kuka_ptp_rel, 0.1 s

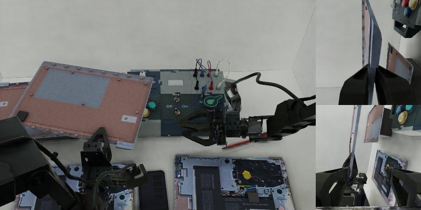R joints 3 20 45 98 72 -78, 327 -79 184, 19 96 -20, 17 -24 -96, 61. L joints -55 19 64 128 85 -85, 316 131 197, 100 -6 -3, -3 0 -100, 2. Camera -106 23 827, 62 -4 -78, -7 -100 0

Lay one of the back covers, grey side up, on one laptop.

R: PTP_REL {A1 2.88, A2 0.76, A3 0.55, A4 6.31, A5 0.85, A6 0.71}
R: GRIP(62.0)
L: PTP_REL {A1 0.03, A2 -0.02, A3 -0.02, A4 0.05, A5 -0.03, A6 0.03}
L: GRIP(0.0)
